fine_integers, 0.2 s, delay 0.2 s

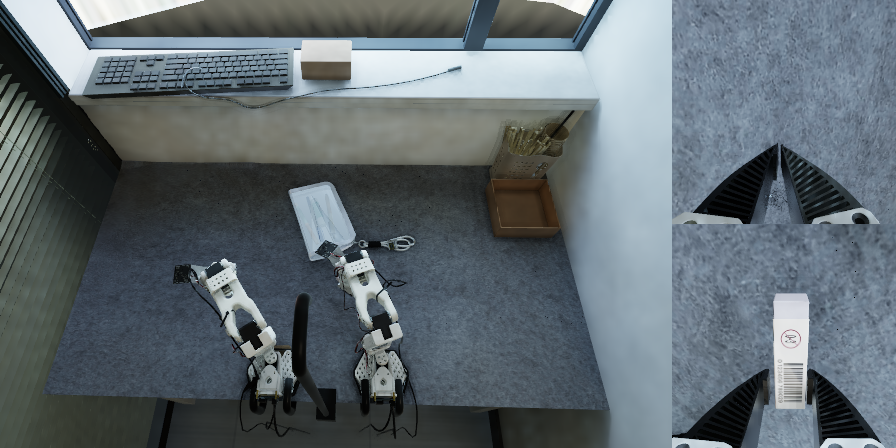R 167 -63 52, -1 -2 -100, 83 -55 0, 18. L 167 223 79, 21 12 -97, 98 1 21, 0. Camera -154 -37 927, 48 2 -88, 1 -100 -2
16734,-6345,5181,27558,14743,-318,1783,16698,22315,7879,21284,21870,3566,0

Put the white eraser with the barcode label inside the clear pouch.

18615,-4589,4625,30503,6481,-220,0,17037,22573,8645,21283,21864,3582,0
